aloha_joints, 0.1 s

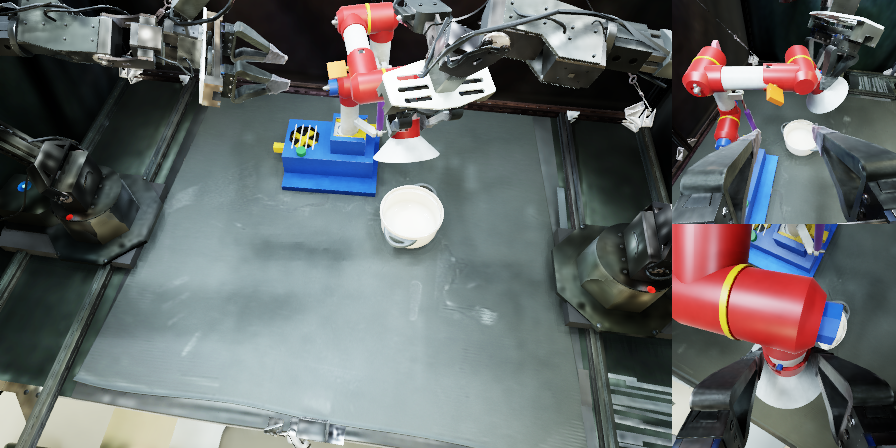R joints -3 -9 3 -13 74 62, 60 -79 289, 24 33 -91, 47 -86 -19, 41. L joints 7 -35 39 31 16 -34, 84 104 345, 26 -92 -30, -96 -28 2, 48. Camera -426 -59 777, 53 9 -84, 15 -99 -2
[0.129, -0.614, 0.683, 0.546, 0.273, -0.586, 0.76, -0.059, -0.149, 0.045, -0.232, 1.297, 1.091, 0.66]

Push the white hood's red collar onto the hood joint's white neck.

[0.129, -0.614, 0.683, 0.546, 0.273, -0.586, 0.76, -0.048, -0.119, 0.002, -0.262, 1.350, 1.133, 0.00]
